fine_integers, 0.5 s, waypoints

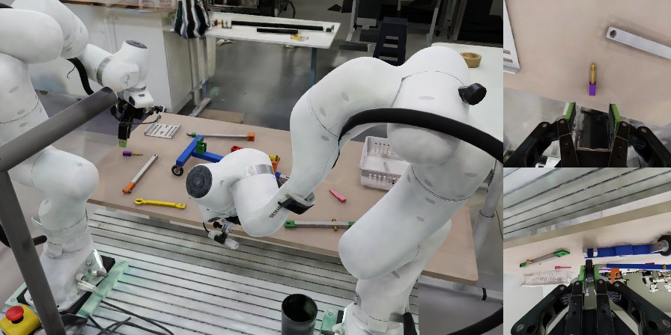R 175 -77 66, 68 -19 -71, 26 96 0, 12. L 411 467 63, -8 24 -97, -95 -31 0, 53. Camera -731 -326 829, 80 24 -55, 29 -96 0
17518,-7720,6609,3143,23365,-1333,1190,41132,46675,6325,-24046,17536,3047,5317

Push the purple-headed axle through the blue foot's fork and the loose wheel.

17495,-7430,6175,3092,23357,-1337,17,41143,46696,6337,-24049,17528,3047,5030
